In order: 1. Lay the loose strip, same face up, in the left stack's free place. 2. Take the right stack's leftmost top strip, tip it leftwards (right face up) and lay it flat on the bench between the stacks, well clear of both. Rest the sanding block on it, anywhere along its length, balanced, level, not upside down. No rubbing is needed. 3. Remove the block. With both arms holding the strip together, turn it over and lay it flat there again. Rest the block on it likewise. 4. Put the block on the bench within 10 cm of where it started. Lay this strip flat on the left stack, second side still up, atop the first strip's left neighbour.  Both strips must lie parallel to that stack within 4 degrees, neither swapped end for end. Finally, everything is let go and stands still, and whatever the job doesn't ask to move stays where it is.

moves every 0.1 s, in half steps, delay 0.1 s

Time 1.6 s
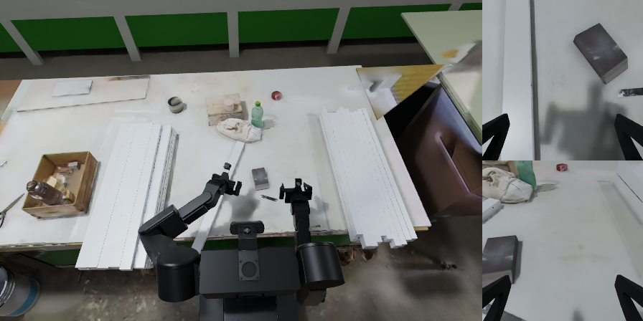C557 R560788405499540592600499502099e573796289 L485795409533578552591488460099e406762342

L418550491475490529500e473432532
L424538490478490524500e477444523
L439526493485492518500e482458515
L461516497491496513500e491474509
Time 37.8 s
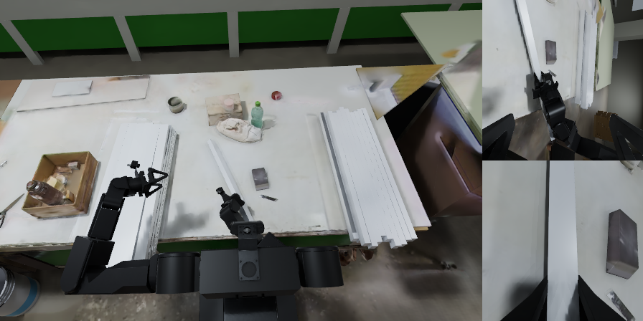C557 R492814401517565574575442533024e548793321 L421743386579545542547412506089e367730290

R494506501496500512513
R491512496494500515530
R492514494493502517522e510498507
R491512491491504516520e507498510
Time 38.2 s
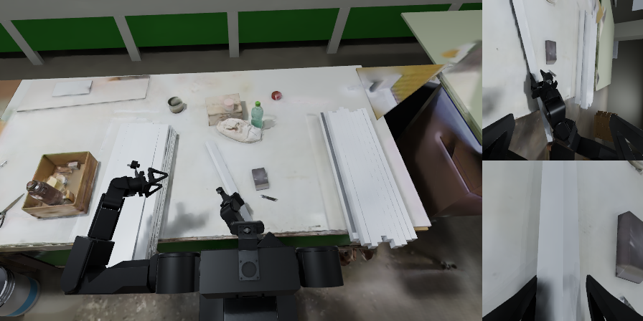C557 R490815401511568572579450535048e548793321 L421743386579545542547412506089e367730290

R489504495496500509511
R498498503500500507506
R502496504
R503478502
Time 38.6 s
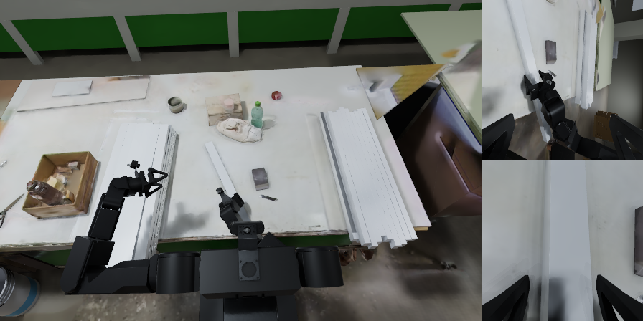C557 R487817399506571570583457536063e548793321 L421743386579545542547412506089e367730290

R502458501
R510426517501504506500e516488536
R518400530501506513500e519484550
R536418553501506516512
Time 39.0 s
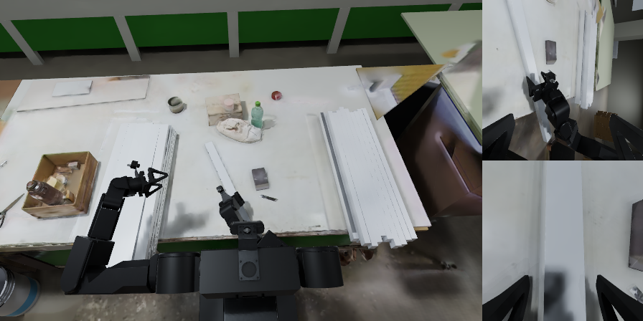C557 R488814398508575566583458537063e548793323 L421743386579545542547412506089e367730290

R554460555495512518512
R571490555491516513507
R571492555491514513510
R568492556491514513509
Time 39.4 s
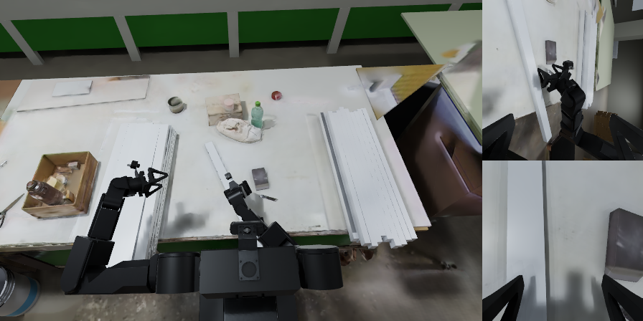C557 R496805408502580561590472534076e552790331 L421743386579545542547412506089e367730290

R570492557492516511505
R570502557488516511509
R573504556486516512509e539478538
R573502556488516511505e541476539
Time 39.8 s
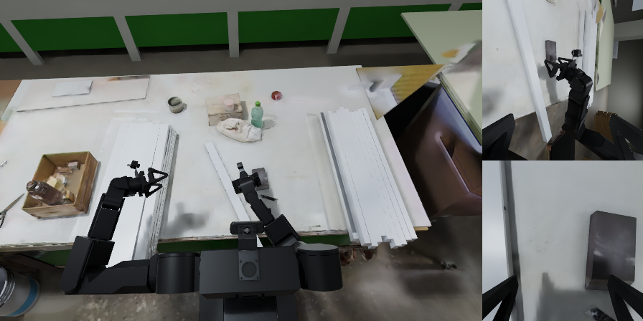C557 R506804417498585553595485528087e556787336 L421743386579545542547412506089e367730290

R557498538496510502500
R542500530495508504508
R538502527493508507508
R547500533493510507505
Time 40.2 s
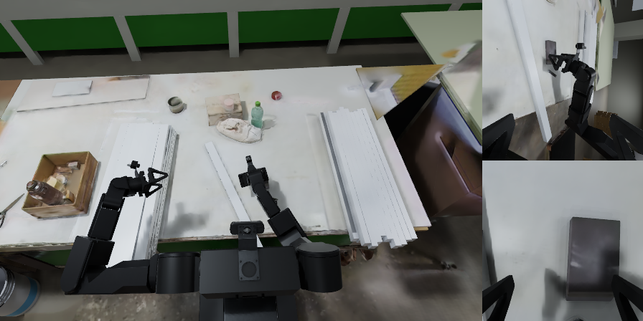C557 R513805424496588548597492524094e561784340 L421743386579545542547412506089e367730290

R544496531495510507500
R539500525496508502500e528482522
R527500517496506502500e528484520
R532496518
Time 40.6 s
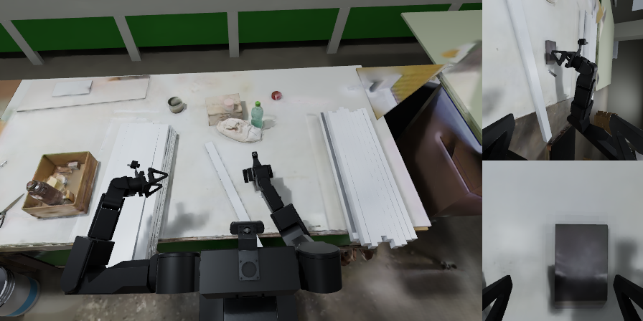C557 R518805428494590544598498519096e563782343 L421743386579545542547412506089e367730290

R520498514499502502500
R520500514498504503500
R526498516
R529494518498506503500
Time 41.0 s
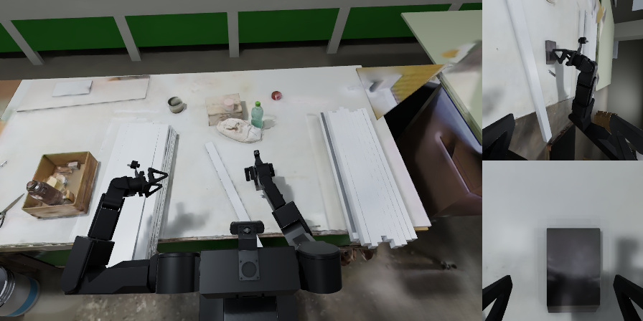C557 R520806430493590543598499518096e565781345 L421743386579545542547412506089e367730290

R525494513
R522494511e519488511
R515496506e519490508
R517496507
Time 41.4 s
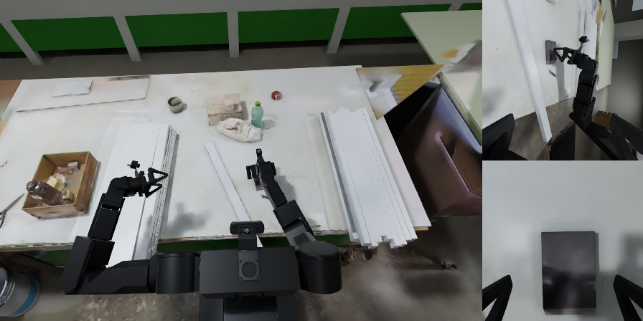C557 R522806431492591542599501516096e566780346 L421743386579545542547412506089e367730290

R509496504
R509496504
R509496504
R506496502
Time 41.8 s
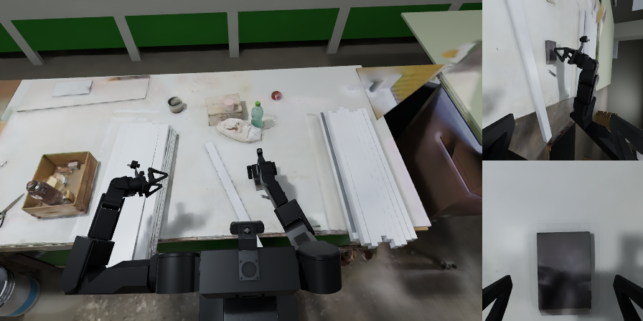C557 R523806432493590542599500516096e567779347 L421743386579545542547412506089e367730290

hold
hold
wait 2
R500518500
R500538497500498500500
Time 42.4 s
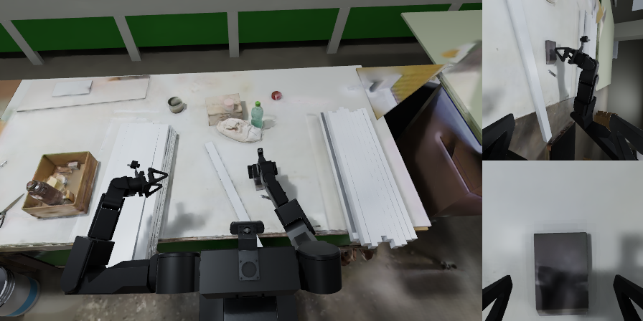C557 R523805433493590543599500516096e567779347 L421743386579545542547412506089e367730290

R500568490497498498493
R500590486494498498493
R501574478490500497500
R499552480490500497500
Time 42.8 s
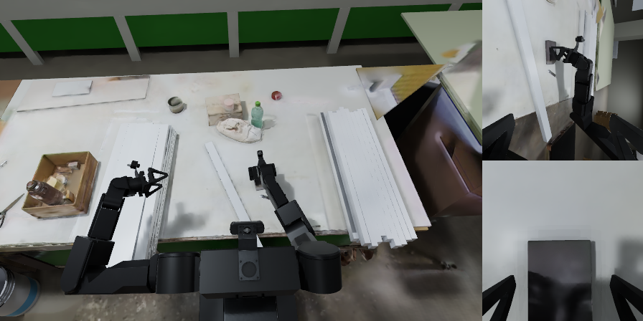C557 R524814434492589545599500517090e567780346 L421743386579545542547412506089e367730290

R494534491
R494526491497500500495
R494522488496500499495
R491516489
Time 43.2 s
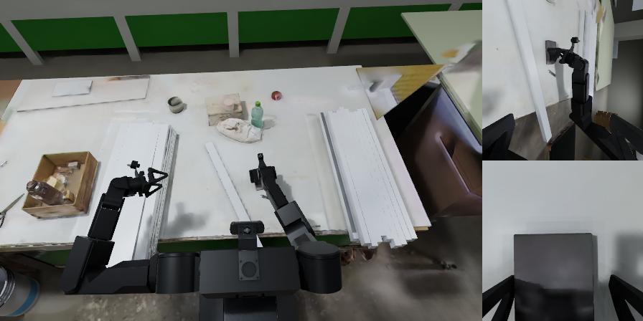C557 R525818433494590544599499517086e567781345 L421743386579545542547412506089e367730290

R491516489
R491516489
R493516490
R493514490497500500495
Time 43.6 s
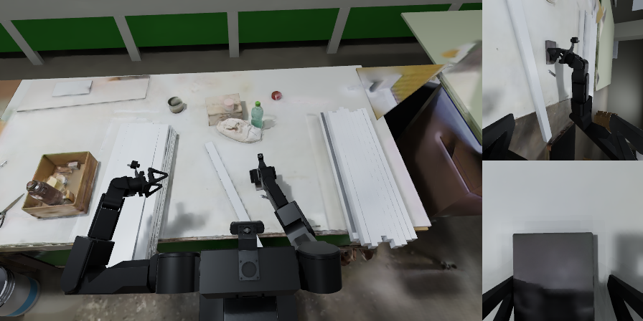C557 R525818433494590543599499517085e567781345 L421743386579545542547412506089e367730290

R493508493499500502495
R495502497
hold
hold
